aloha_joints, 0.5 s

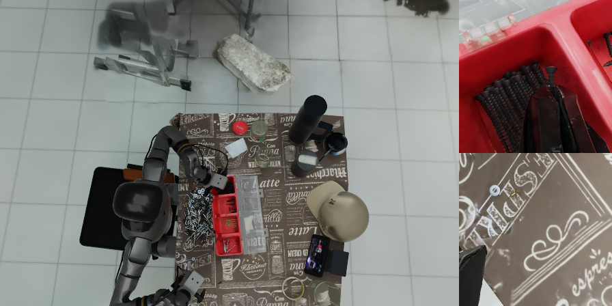R joints 22 -79 -36 -38 29 53 73, 178 -228 115, 19 34 -92, 87 -50 -1, 82. L joints -2 60 -9 -47 -92 46 48, 244 131 52, 70 -21 -68, -24 -97 6, 1. Camera 296 -77 1476, -4 25 -97, 99 12 -1
[-0.040, 1.055, -0.155, -0.819, -1.605, 0.803, 0.832, 0.02, 0.386, -1.371, -0.625, -0.658, 0.502, 0.928, 1.271, 1.00]

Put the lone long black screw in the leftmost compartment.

[0.010, 0.992, -0.245, -0.762, -1.361, 0.759, 0.716, 0.00, 0.389, -1.415, -0.638, -0.596, 0.487, 0.936, 1.302, 1.00]
